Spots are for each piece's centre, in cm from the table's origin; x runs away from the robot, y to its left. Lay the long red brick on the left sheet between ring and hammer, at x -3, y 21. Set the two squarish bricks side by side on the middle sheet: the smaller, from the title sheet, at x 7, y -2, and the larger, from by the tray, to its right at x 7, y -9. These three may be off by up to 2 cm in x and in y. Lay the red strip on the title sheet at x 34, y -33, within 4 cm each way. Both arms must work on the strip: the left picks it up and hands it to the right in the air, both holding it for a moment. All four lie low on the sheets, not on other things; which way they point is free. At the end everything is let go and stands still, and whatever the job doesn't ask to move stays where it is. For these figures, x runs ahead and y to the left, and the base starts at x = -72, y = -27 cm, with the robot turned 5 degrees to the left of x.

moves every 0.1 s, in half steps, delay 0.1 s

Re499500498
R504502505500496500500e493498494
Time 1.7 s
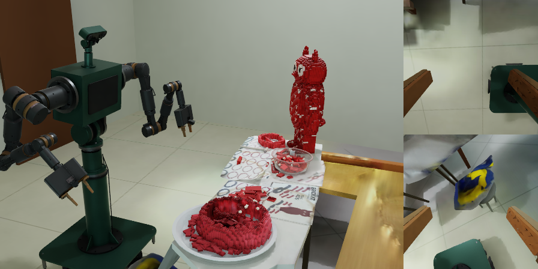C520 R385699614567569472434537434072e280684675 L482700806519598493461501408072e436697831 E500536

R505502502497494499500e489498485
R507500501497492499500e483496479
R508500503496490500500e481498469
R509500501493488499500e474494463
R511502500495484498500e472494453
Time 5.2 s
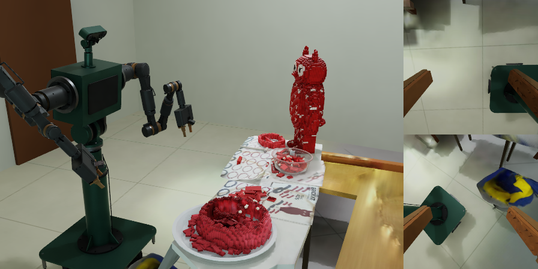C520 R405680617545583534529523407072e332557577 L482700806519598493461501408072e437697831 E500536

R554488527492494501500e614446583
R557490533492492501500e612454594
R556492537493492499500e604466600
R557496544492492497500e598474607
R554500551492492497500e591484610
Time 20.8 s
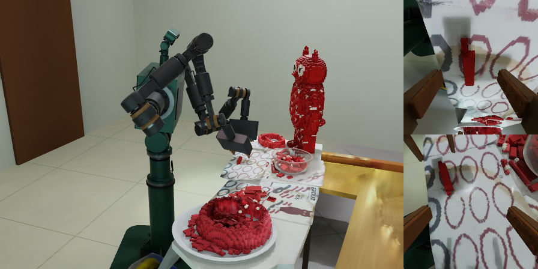C520 R548683687534577553584500445072e498557668 L550692718491594467597500475046e517679780 E500536

L496524496500498500495e477514492
L496524494e477512488
L495520492
L498516494
L498512496
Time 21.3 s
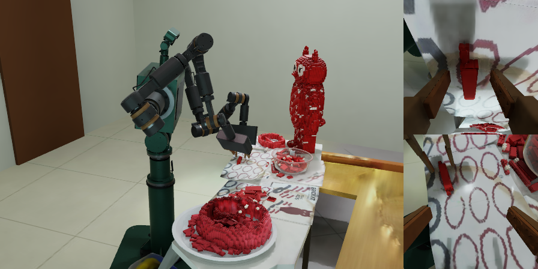C520 R548683687534577553584500445072e498557668 L550698717492594468597500477037e513682779 E500536

L498508498
L500504500500500502472
L500500500500500500472
L500500500500500500482
L500502500500500500493
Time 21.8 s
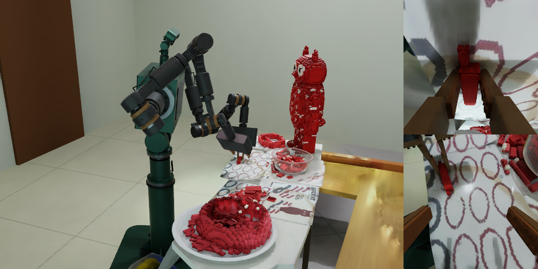C520 R548683687534577553584500445072e498557668 L549700716491594468597501477016e512682779 E500536

L500500500500500500494
L500500500500500500494
hold
L500494500
L500488498
L503484492500502500490
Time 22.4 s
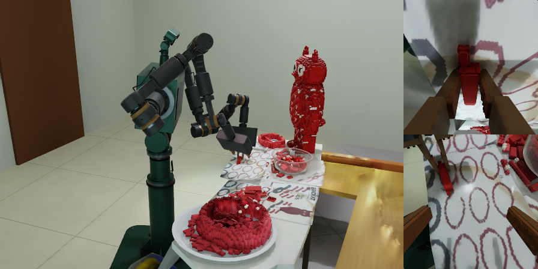C520 R548683687534577553584500445072e498557668 L549699716491594468597501477015e513682779 E500536

L505478486500506500490
L503486492500504500504
L507488489500508500500
L509486481500514500490e513478481
L505490488500508498490e505486484
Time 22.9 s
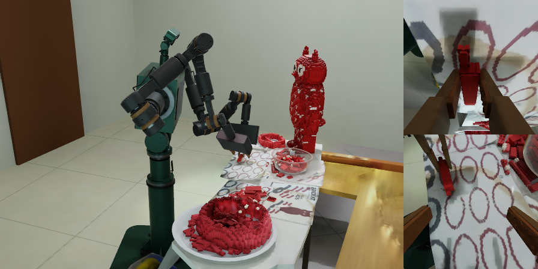C520 R548683687534577553584500445072e498557669 L551695713489594469596501471015e515678776 E500536

L505492486500506500504
L509490479500510500500
L505492486500508500490
L505494488500508500490
L507494483500510500504
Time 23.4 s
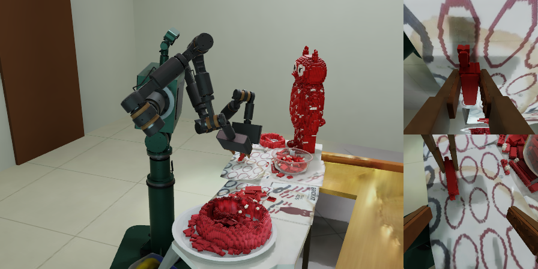C520 R548683687534577553584500445072e498557669 L552693709487594469593501463015e518674773 E500536

L507494485500508500500
L507494485500508500490
L507494485500508500490
L505494488500506500504
L503496490500506498500
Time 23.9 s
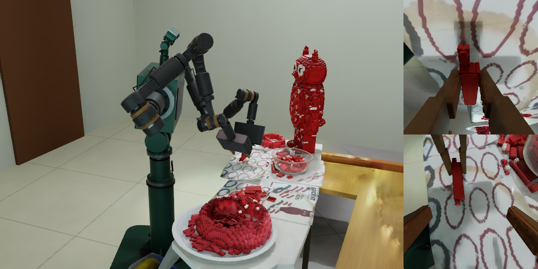C520 R548683687534577553584500445072e498557669 L554692705484594471590502456015e521669771 E500536

L503496490500506498490
L505496492500506500490
L503498492500504500504
L503498492500504500500
L504498494500504500490
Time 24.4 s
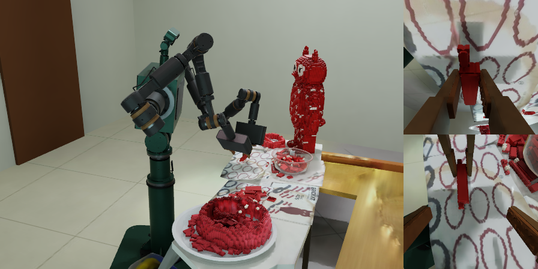C520 R548683687534577553584500445072e498557669 L555691703483594471587501452015e523666770 E500536

L504496494500504500490
L502498494500504500504
L502498496
L502498496500502500490
L502498496
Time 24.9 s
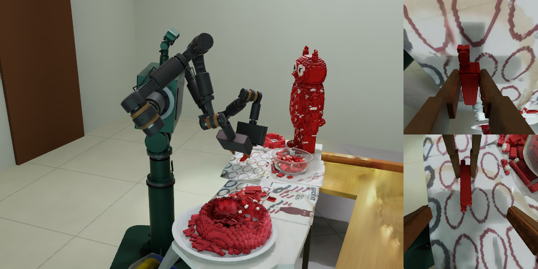C520 R548683687534577553584500445072e498557669 L555690701482594472586501449015e524664769 E500536

L502498496500500500504
L502498496
L502496498500502500490
L502498496
L502498496500502500504
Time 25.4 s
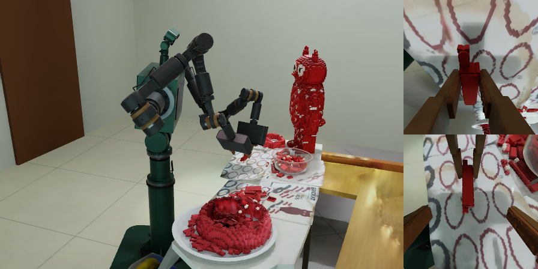C520 R548683687534577553584500445072e498557669 L556690700481594472585501448015e525663768 E500536

L502498496
L502498496500502500490
L500498498
L502498498500500500504
hold
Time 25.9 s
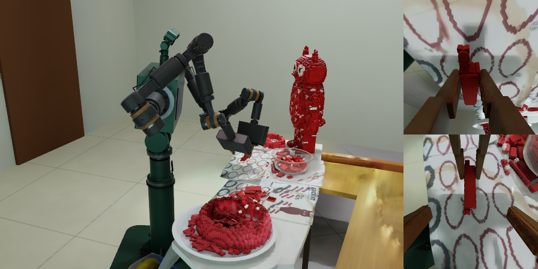C520 R548683687534577553584500445072e498557669 L556689699481594472584502447015e525662768 E500536

L500500500500500500490
hold
L500500500500500498504
R504504504502500498464
R507508508502498498464 L500500500500500500490
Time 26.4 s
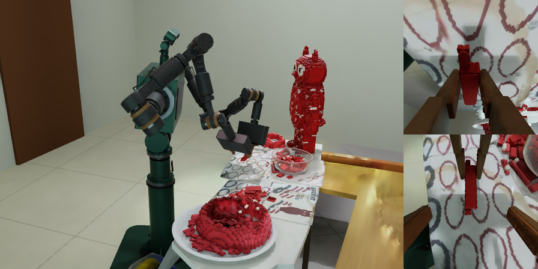C520 R548683687535577554584500445067e498558669 L556689699481594472584501447015e525662768 E500536

R505510508500498500473e492524529
R504508506500500500485e485526537 L500500500500500500504
R502510506498498500495
R502510506 L500500500500500500490
R504506506
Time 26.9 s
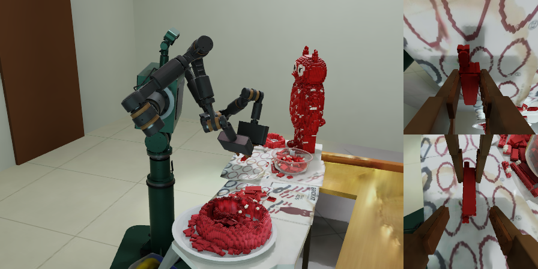C520 R550685689535577554584500446038e497562674 L556689699481594472584501447015e525662768 E500536

R502506504e491518521 L500500500500500500504
R502506504e490522525
R502506504 L500500500500500500490
R502504504
R502504502
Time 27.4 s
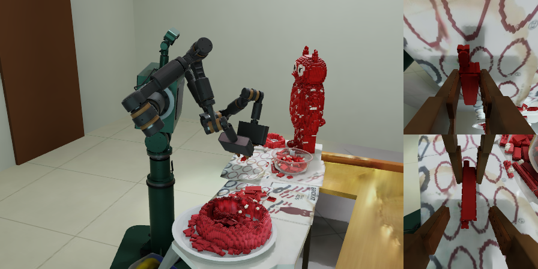C520 R551686690534577554584500446037e496565677 L556689699481594472584501447015e525662768 E500536

R502504502
R502504502e495512512
R500504504e495512512
R500504504
hold
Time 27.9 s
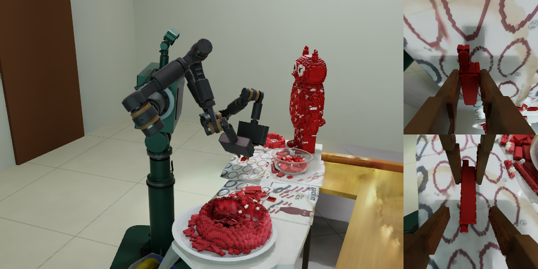C520 R551687690534577554584500446037e496567678 L556689699481594472584501447015e525662768 E500536

R502502502
R502504504
R500504504
R500504502
R502504502
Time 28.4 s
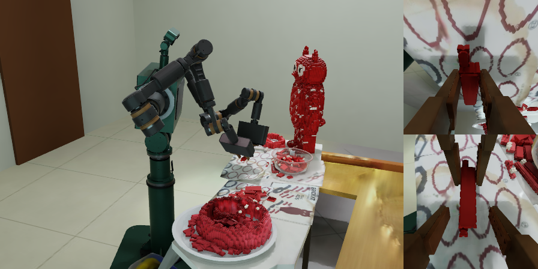C520 R552688691534577554584500446037e496568679 L556689699481594472584501447015e525662768 E500536

hold
R500500500500500500472
R500500500500500500472
R500500500500500500482
R500500502500500500493
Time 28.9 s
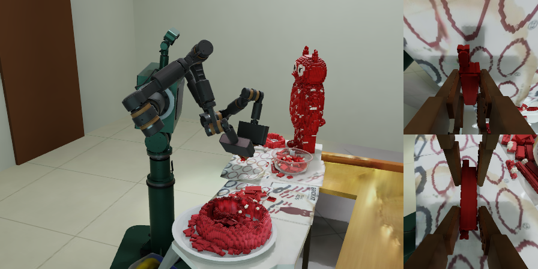C520 R552688691534577554584500446016e496568679 L556689699481594472585501447015e525662768 E500536

R500500502500500500494
R500500500500500500494
R500500500500500500495 L500500500500500500504
R500500500500500500504
R500500500500500500490 L500500500500500500490
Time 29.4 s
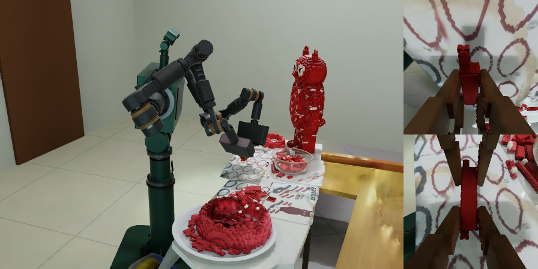C520 R552688691534577554584500446015e496568679 L556689699481594472585501447015e525662768 E500536

R500500500500500500504
L500500500500500500504
R500500500500500500490 L500500500500500500515
R500500500500500500504 L500500500500500500515
L500500500500500500508
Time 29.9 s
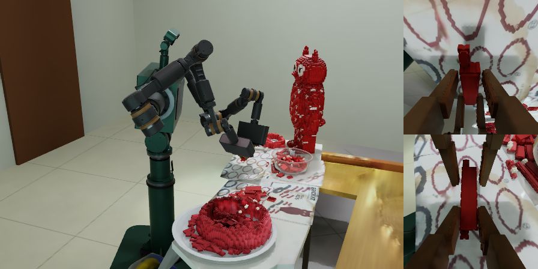C520 R552688691534577554584500446015e496568679 L556689699481594472584501446026e525662768 E500536

hold
hold
hold
L502492502
L504484506
L504482506
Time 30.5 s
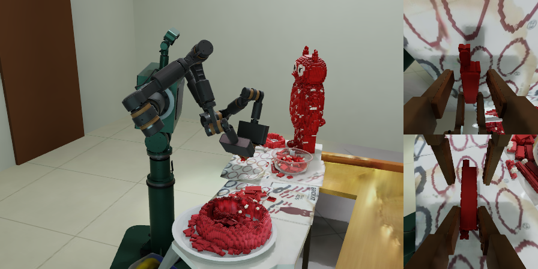C520 R552688691534577554584500446015e496568679 L556689699481594472584501446030e525661768 E500536

L504482506
L504480506
L504480504
L504480504
L504480506
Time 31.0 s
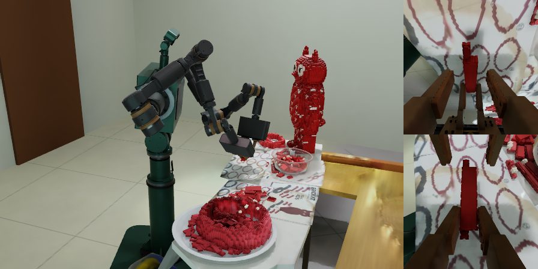C520 R552688691534577554584500446015e496568679 L558683701481594472584501446030e527659767 E500536

L502490504
hold
hold
hold
R522502470502512500500e515504491
R579504388502544502500e548512467
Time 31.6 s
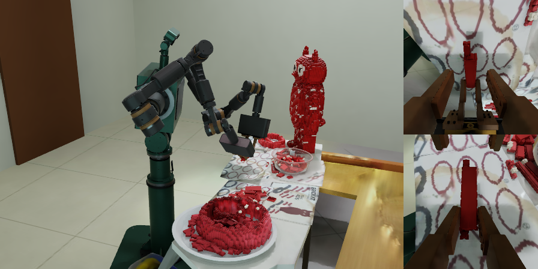C520 R553688690535576554583500445015e498569677 L558681701481594472584501446030e528658767 E500536

R626510287500578504500e580524440
R628516207500598504500e597540421
R594516175498600500500e596552415
R548514206496584498500e579552422
R515508311496552498500e549536449
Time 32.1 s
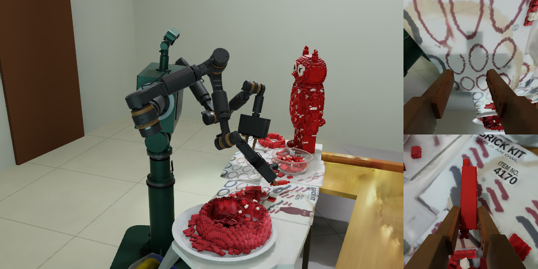C520 R580691624563577514520501402015e517577662 L558681701481594472584501446030e528658767 E500536

R503504426498518500500e519514479
R499502488
R500500500
hold
hold
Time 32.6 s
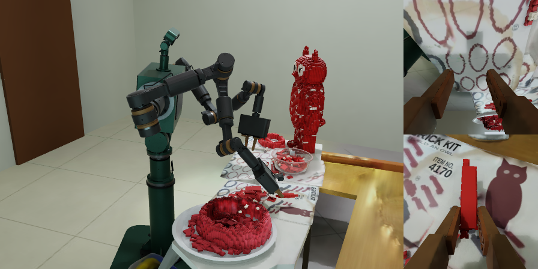C520 R581692608564577503505500400015e522581656 L558681701481594472584501446030e528658767 E500536

R504508500
R508516499
R508520499
R508520499498502500500
R506518502
R506516504
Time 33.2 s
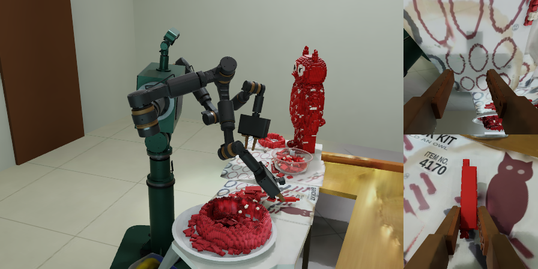C520 R583696607564577502504500400015e524584656 L558681701481594472584501446030e528658767 E500536

R504512502
R502508500
R502504500500500500514
R500502500500500500514
R500500500500500500507
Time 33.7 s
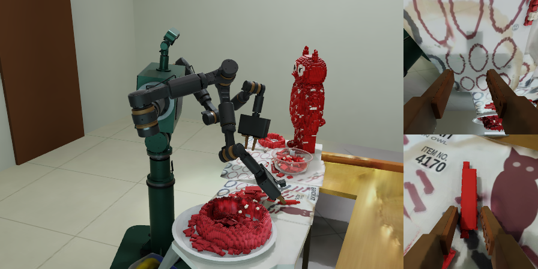C520 R584698608564577502504500400021e525586656 L558681701481594472584501446030e528658767 E500536

hold
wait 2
R498494502
R496490500
R494482500500498500507
R492476499500500500507
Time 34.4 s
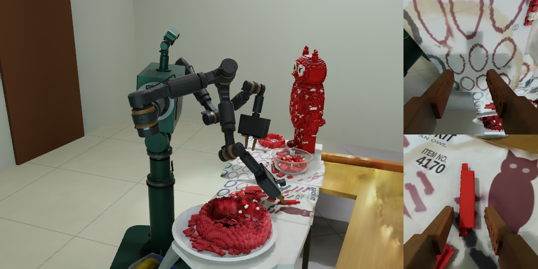C520 R583697608564577502504499400031e524585656 L558681701481594472584501446030e528658767 E500536

R496484498
R496484500
R492476501
R496484500
R496484498
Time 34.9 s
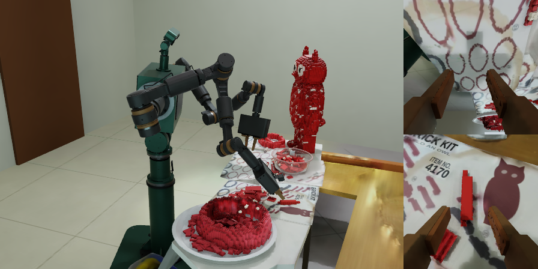C520 R582692607564577502504499400036e522581657 L558681701481594472584501446030e528658767 E500536

R492476499
R496484500
R496484500
R492476501
R494484500
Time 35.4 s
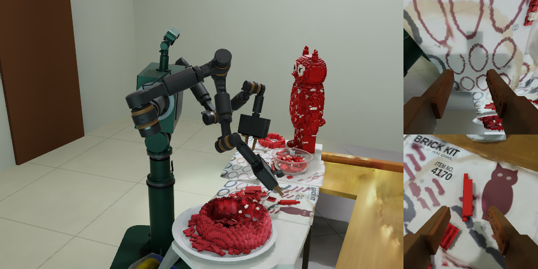C520 R580688607564577502504499400036e520577657 L558681701481594472584501446030e528658767 E500536

R500496500
hold
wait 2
L519508509506502494500e508492505
L563532538523506478500e529478518
L618548580542512463500e549460535
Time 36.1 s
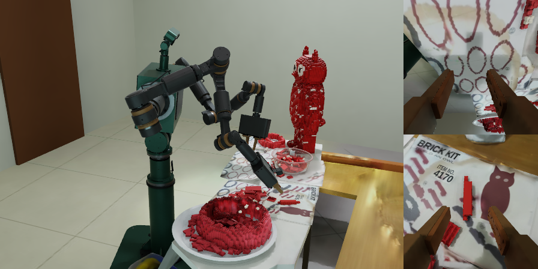C520 R579685607564576502504499400036e519575657 L561683703485596477584500445030e530656768 E500536

L659544619555514456500e559444544
L671524647561510458500e557436546
L650498644556508464500e547442541
L597488600535504478500e528462526
L539492539513500491500e511486511
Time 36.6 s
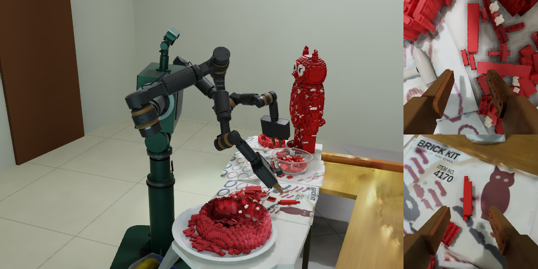C520 R579685607564576502504499400036e519575657 L600689735519595523577500436030e542643778 E500536

L507498508
hold
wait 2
L502508502
L504514504500502500500
L504514502
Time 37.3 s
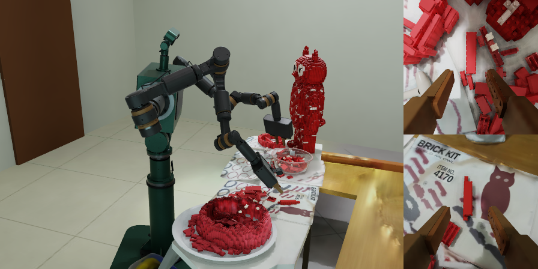C520 R579685607564576502504499400036e519575657 L603689738522594527577500436030e543642779 E500536

L504514502e489518491
L502512504e487520491
L500514502
L502512502
L502508502
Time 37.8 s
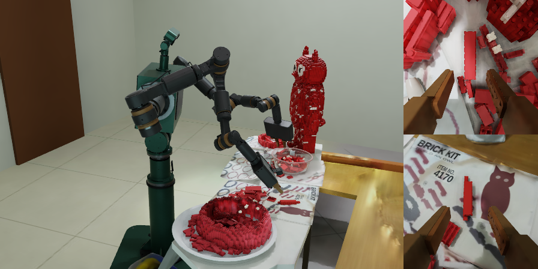C520 R579685607564576502504499400036e519575657 L604693739522594527576500435030e541645779 E500536

L502508502
L502508502498502500500
L500508504e492514497
L500508504e491510493
L500508502
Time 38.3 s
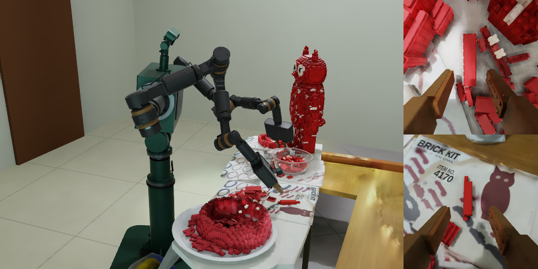C520 R579685607564576502504499400036e519575657 L605695740522594526576500435030e541647779 E500536

L500504500
L500504500
L502504502
L502504502
L500504502
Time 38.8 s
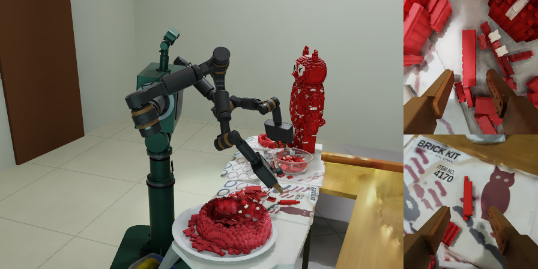C520 R579685607564576502504499400036e519575657 L605696740522594526576500435030e540648779 E500536

L500504502
L500504502
L500504502
L502506502
L502506502
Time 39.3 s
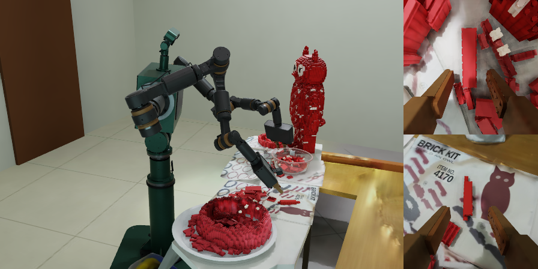C520 R579685607564576502504499400036e519575657 L605697740522594526576500435030e540648779 E500536

L500504502
hold
hold
Le495502492
Le495502492
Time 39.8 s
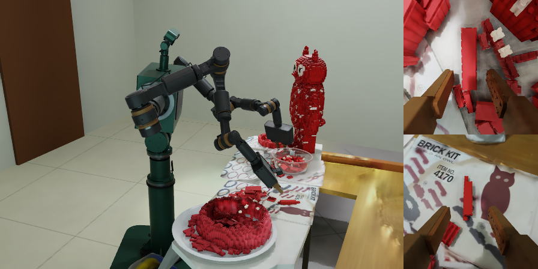C520 R579685607564576502504499400036e519575657 L605698740522594526576500435030e540648779 E500536

hold
hold
hold
hold
hold
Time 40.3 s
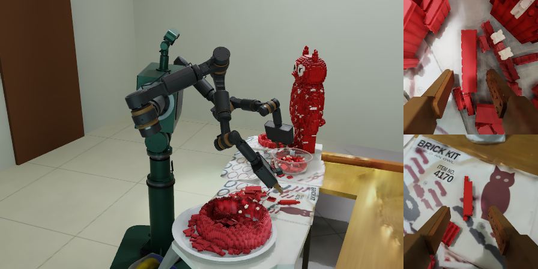C520 R579685607564576502504499400036e519575658 L605698740522594526576500435030e540649779 E500536

hold
L502508502
L502514504
L502510504
L502506502
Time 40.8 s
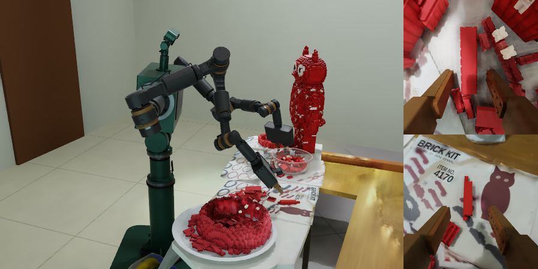C520 R579685607564576502504499400036e519575658 L605700740522594526576500435030e539650779 E500536

L500502502500500500479
L500500502500500500479
L500500500500500500488
L500500500500500500495
L500500500500500500495
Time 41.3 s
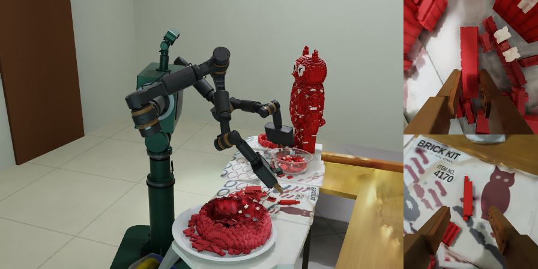C520 R579685607564576502504499400036e519575658 L606701741522594526576500435015e539650779 E500536

L500500500502500500495
L500494502500500500504
L498486504
L498482502
L500478502
L498476498
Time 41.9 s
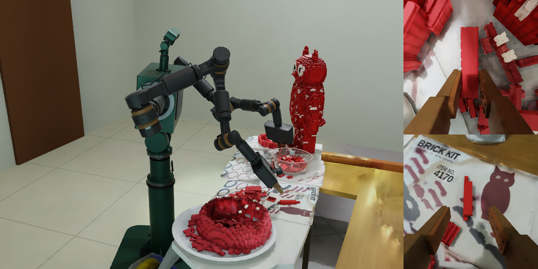C520 R579685607564576502504499400036e519575658 L605698741522594526576500435015e540649779 E500536

L498478494
L495480492
L493480490
L493480488
L493480488
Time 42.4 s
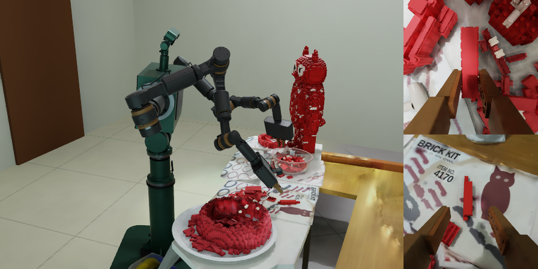C520 R579685607564576502504499400036e519575658 L604692740522594526576500435015e540647778 E500536

L493482488
L493482488
L496490494
Le495500490
Le495500490
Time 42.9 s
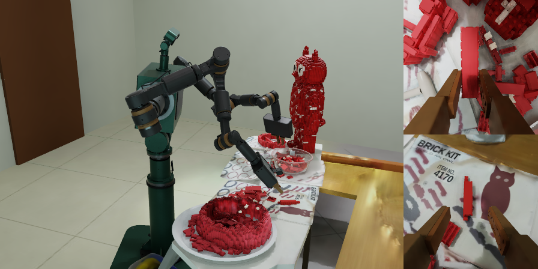C520 R579685607564576502504499400036e519575658 L603688738522594526576500435015e540645776 E500536

hold
hold
hold
L500500496502502500500e498498494
L495500492502508500500e493506492
L491500485500516498500e487520493
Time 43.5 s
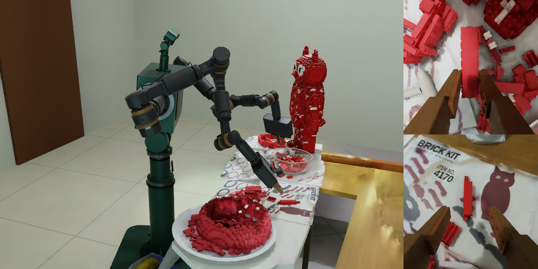C520 R579685607564576502504499400036e519575658 L603688737523594526575500434015e539646775 E500536

L485500479500522496500e479532491
L478498477500526496500e471540486
L474496476500530496500e465546482
L471494480500532494500e459550483
L467492486498530494500e453554481
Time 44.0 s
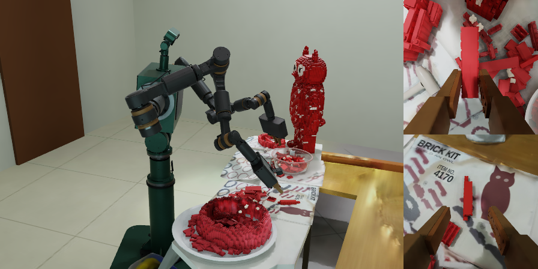C520 R579685607564576502504499400036e519575658 L598686732533592520556498417015e532656772 E500536

L464490496498528496500e446554480
L461490509500524494500e440552480
L457492523500520494500e436552480
L450496537498518498500e431550481
L452500553500512500500e431544481
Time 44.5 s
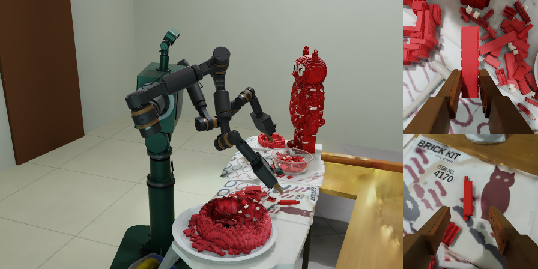C520 R579685607564576502504499400036e519575657 L588683735542590510533495406015e517670767 E500536

L448506564500506502500e431538481
L443512572500504504500e433534483
L439518574500502506500e435528484
L439522574501498508500e439522484
L439526570501496510500e445516486
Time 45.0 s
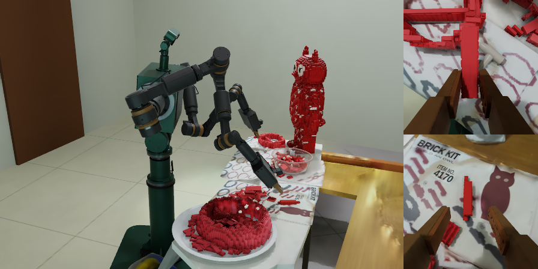C520 R579685607564577502504499400036e519575657 L573684753540591509528497404015e499679762 E500536

L444524562501496510500e455512489
L451522549501496510500e463508493
L462516537501498508500e474506494
L477510520e484504497
L490504507e494502498
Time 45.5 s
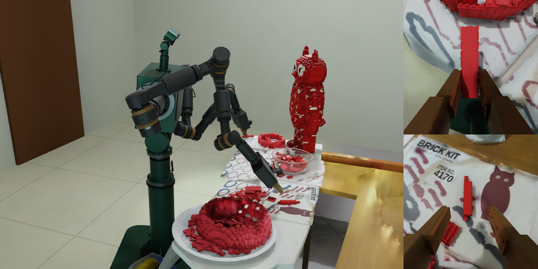C520 R579685607564577502504499400036e519575657 L560689767533594511530500405015e489682760 E500536

hold
hold
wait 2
L506510502
L514520505
L508514503
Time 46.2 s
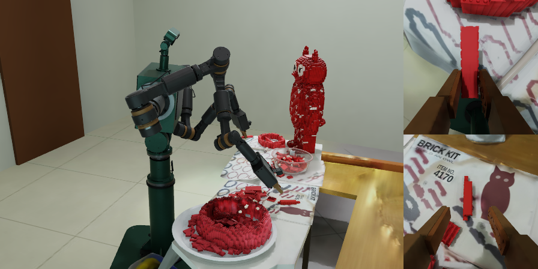C520 R579685607564577502504499400036e519575657 L560690767532594510530500405015e488682760 E500536

L504514504
L508522503
L506516502
L504516504
L508522503
